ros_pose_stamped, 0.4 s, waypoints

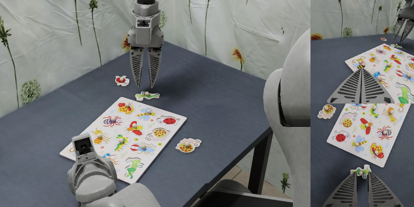R 593 -109 51, -9 13 -99, 79 61 1, 31. L 494 210 22, 73 -50 -46, -51 -85 12, 0. Camera -161 705 752, 54 -61 -57, -75 -66 0
right_pose: {position: {x: 0.5933, y: -0.1092, z: 0.0508}, orientation: {x: -0.442, y: -0.894, z: -0.039, w: 0.069}}
right_gripper: {position: 0.0307}
left_pose: {position: {x: 0.4945, y: 0.2105, z: 0.0223}, orientation: {x: 0.832, y: -0.200, z: 0.483, w: 0.187}}
left_gripper: {position: 0.0000}

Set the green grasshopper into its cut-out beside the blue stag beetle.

right_pose: {position: {x: 0.5938, y: -0.1169, z: 0.0455}, orientation: {x: -0.431, y: -0.900, z: -0.032, w: 0.061}}
right_gripper: {position: 0.0318}
